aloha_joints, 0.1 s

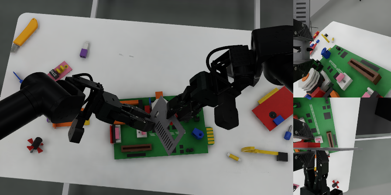R joints -77 -29 96 -63 9 -61 46, 391 -11 210, -30 52 -80, 8 85 53, 25. L joints -55 50 -82 -87 -103 -34 37, 382 61 137, -8 -84 -53, 67 35 -66, 38. Camera 128 38 1158, 31 3 -95, 10 -99 0
[-0.960, 0.870, -1.438, -1.526, -1.798, -0.590, 0.653, 0.37, -1.340, -0.506, 1.668, -1.096, 0.152, -1.060, 0.798, 0.25]

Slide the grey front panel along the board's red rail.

[-0.960, 0.870, -1.438, -1.526, -1.798, -0.590, 0.653, 0.25, -1.330, -0.503, 1.662, -1.102, 0.171, -1.044, 0.782, 0.26]
